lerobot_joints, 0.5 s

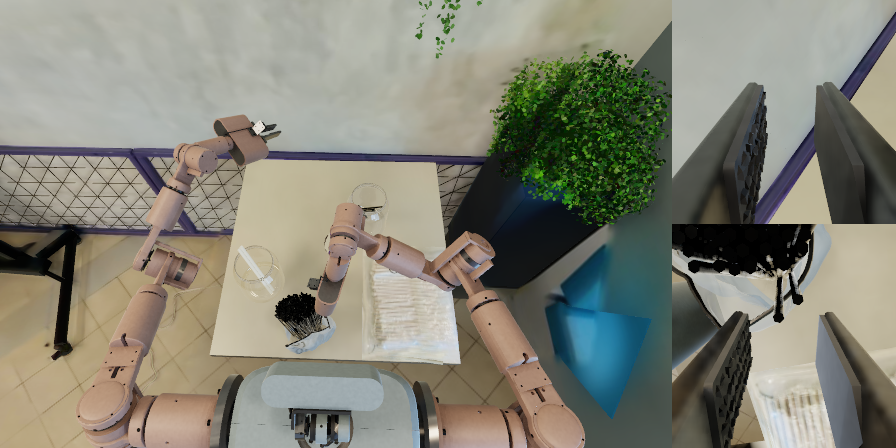R joints -12 106 33 -73 70 113 6, 310 19 235, -4 12 -99, 97 -25 -7, 28. L joints -156 -85 124 -52 -54 48 44, 826 209 352, 69 -56 -45, -72 -59 -37, 18. Camera -4 -17 1239, 49 2 -87, 3 -100 0
{"right_j1.pos": -11.8, "right_j2.pos": 106.4, "right_j3.pos": 32.6, "right_j4.pos": -73.2, "right_j5.pos": 70.0, "right_j6.pos": 113.5, "right_j7.pos": 6.3, "right_grip.pos": 34, "left_j1.pos": -156.1, "left_j2.pos": -84.6, "left_j3.pos": 123.9, "left_j4.pos": -51.8, "left_j5.pos": -53.5, "left_j6.pos": 48.3, "left_j7.pos": 43.9, "left_grip.pos": 22}

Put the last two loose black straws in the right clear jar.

{"right_j1.pos": -12.9, "right_j2.pos": 106.7, "right_j3.pos": 30.8, "right_j4.pos": -71.5, "right_j5.pos": 69.1, "right_j6.pos": 112.2, "right_j7.pos": 3.0, "right_grip.pos": 35, "left_j1.pos": -155.0, "left_j2.pos": -84.5, "left_j3.pos": 124.4, "left_j4.pos": -53.6, "left_j5.pos": -52.2, "left_j6.pos": 48.1, "left_j7.pos": 42.3, "left_grip.pos": 22}
